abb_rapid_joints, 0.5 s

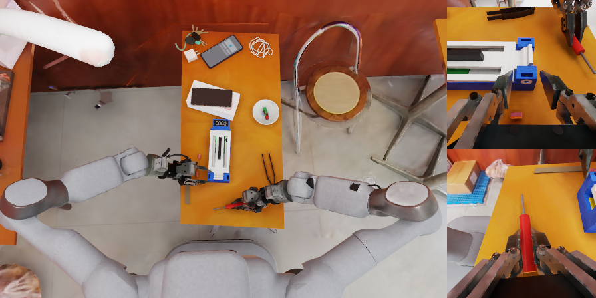R joints 45 33 -123 117 49 11 -23, 260 -66 23, -12 73 -67, 99 16 -1, 16. L joints -35 -40 104 -104 -60 -12 29, 366 25 50, -4 -81 -59, -100 5 0, 39. Camera 118 -30 1391, 25 0 -97, -1 -100 0
T_ROB_R: MoveAbsJ [45.5,32.5,-123.0,116.9,49.0,10.7,-22.8], vmax, fine, tool0;
T_ROB_R: g_MoveTo 15.6;
T_ROB_L: MoveAbsJ [-34.6,-40.2,103.8,-103.8,-59.6,-11.7,28.6], vmax, fine, tool0;
T_ROB_L: g_MoveTo 39.0;

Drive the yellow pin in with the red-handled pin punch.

T_ROB_R: MoveAbsJ [42.8,34.0,-122.4,115.3,48.0,12.4,-21.4], vmax, fine, tool0;
T_ROB_R: g_MoveTo 0.0;
T_ROB_L: g_MoveTo 40.1;
